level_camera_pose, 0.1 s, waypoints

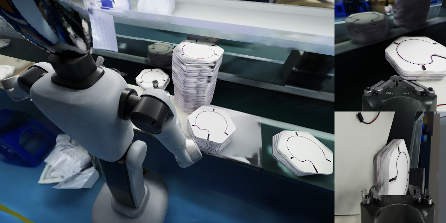R -95 763 924, -17 41 89, -7 -91 41, 70. L -319 737 1024, 65 56 51, 62 0 -79, 0. Camera 833, 0 75 66, 100 0 0
R476691481483541589493409541070 L420684506565556551562500421000

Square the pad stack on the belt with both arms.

R477694480483544588492410543070
